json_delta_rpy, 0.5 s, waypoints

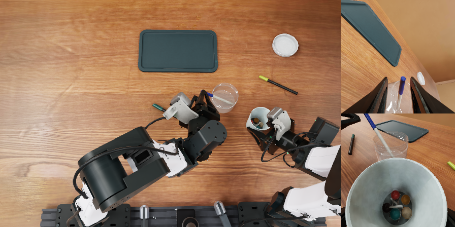R 263 -230 40, 66 59 -46, 66 -75 -1, 63. L 326 -53 100, 96 -10 -27, 15 -60 78, 34. Camera 8 36 881, 32 0 -95, -1 -100 0

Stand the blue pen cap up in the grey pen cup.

{"right": {"rotation": {"roll": 0.0, "pitch": 0.0, "yaw": 0.1}, "grip": 0.24}, "left": {"position": {"x": 15.8, "y": -18.9, "z": -10.9}, "rotation": {"roll": 2.7, "pitch": 1.1, "yaw": -6.7}, "grip": 0.37}}
